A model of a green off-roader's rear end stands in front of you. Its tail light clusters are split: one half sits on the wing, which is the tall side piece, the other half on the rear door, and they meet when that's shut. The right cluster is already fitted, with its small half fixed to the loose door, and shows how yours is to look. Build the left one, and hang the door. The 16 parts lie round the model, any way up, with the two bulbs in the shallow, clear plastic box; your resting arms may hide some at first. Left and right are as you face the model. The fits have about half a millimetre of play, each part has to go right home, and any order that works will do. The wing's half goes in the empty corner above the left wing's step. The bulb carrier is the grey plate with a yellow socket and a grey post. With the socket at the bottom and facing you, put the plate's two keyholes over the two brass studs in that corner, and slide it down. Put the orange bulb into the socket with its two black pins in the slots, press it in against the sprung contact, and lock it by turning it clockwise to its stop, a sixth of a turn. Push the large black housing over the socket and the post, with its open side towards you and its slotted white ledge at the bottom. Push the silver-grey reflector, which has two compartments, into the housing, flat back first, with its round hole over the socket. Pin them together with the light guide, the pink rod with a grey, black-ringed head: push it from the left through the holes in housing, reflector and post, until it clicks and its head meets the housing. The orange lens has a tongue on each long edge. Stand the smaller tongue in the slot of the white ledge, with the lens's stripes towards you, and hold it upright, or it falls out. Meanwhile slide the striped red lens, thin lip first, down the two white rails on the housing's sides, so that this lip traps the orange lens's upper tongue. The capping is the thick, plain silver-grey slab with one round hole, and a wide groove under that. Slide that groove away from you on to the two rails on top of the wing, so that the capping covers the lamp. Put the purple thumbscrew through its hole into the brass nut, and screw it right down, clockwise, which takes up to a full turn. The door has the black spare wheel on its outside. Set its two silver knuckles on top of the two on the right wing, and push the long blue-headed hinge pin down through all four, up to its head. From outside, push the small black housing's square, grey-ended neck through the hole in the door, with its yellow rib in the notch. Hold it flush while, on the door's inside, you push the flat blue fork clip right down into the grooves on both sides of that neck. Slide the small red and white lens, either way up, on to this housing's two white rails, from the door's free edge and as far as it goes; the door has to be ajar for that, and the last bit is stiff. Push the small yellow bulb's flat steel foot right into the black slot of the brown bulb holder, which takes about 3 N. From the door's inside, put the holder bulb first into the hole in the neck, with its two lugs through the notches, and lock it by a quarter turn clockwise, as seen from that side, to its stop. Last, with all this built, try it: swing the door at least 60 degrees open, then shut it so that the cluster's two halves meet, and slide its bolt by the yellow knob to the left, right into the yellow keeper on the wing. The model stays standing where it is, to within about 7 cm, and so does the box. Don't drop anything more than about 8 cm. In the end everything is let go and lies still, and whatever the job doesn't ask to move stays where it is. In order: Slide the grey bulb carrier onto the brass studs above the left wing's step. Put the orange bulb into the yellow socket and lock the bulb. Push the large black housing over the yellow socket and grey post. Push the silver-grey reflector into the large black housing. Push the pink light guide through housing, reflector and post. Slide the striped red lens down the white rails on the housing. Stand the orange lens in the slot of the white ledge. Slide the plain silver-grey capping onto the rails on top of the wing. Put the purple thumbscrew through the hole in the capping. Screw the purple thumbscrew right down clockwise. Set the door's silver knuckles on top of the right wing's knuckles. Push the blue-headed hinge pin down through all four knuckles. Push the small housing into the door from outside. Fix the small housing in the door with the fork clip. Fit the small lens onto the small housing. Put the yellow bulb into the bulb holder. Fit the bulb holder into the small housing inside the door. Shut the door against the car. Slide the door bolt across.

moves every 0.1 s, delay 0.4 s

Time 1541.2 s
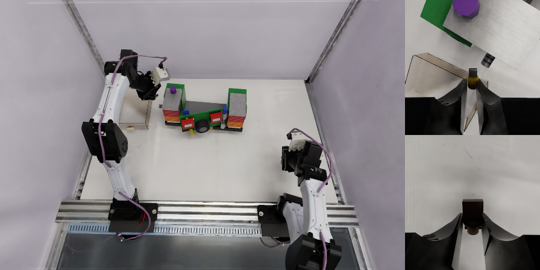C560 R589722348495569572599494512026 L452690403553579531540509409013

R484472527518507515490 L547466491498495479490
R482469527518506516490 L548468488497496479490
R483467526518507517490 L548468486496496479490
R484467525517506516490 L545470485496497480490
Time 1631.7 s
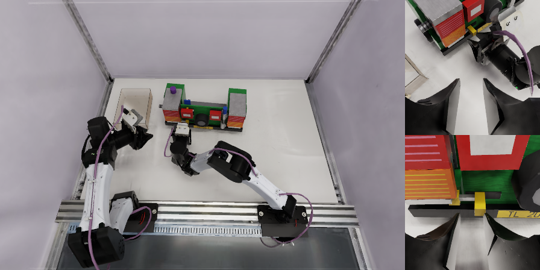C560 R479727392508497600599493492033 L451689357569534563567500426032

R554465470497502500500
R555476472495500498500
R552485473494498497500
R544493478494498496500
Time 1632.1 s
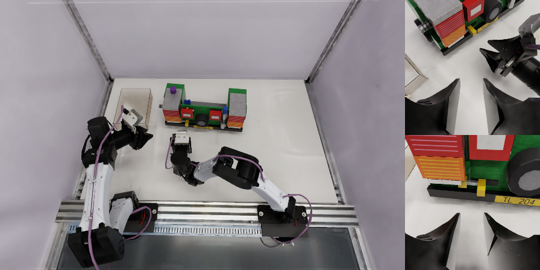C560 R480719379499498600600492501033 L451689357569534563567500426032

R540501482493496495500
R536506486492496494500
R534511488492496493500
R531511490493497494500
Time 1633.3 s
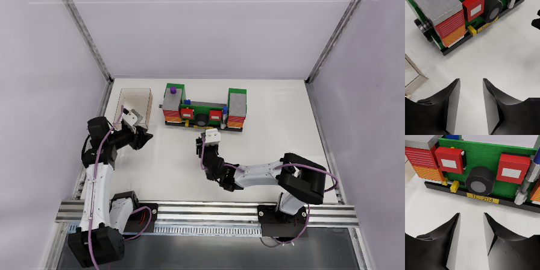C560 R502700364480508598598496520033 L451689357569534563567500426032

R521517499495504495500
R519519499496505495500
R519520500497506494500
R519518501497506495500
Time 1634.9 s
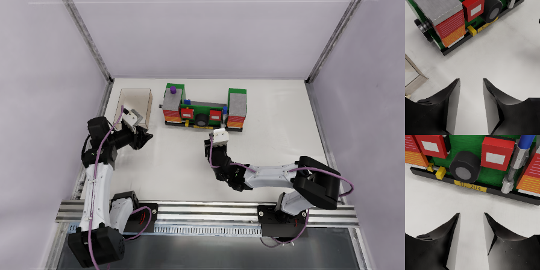C560 R510705363481515597598493520033 L451689357569534563567500426032

R498498500
R498498500
hold
hold
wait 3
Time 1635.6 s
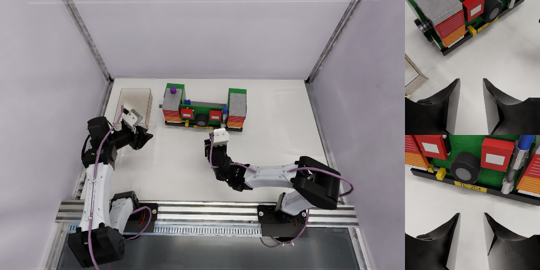C560 R510704363481515597598493520033 L451689357569534563567500426032

hold
hold
hold
hold
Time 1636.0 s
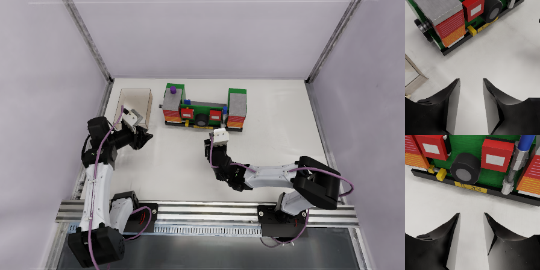C560 R510704363481515597598493520033 L451689357569534563567500426032

hold
hold
hold
hold
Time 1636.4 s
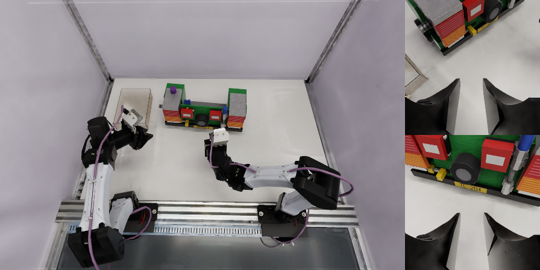C560 R510704363481515597598493520033 L451689357569534563567500426032

hold
hold
hold
hold
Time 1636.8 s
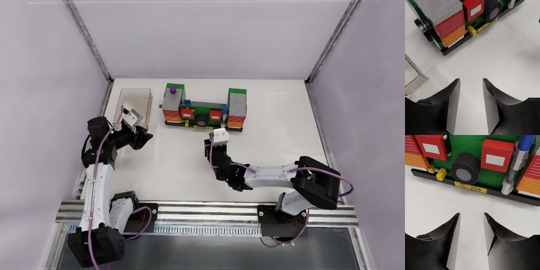C560 R510704363481515597598493520033 L451689357569534563567500426032

done
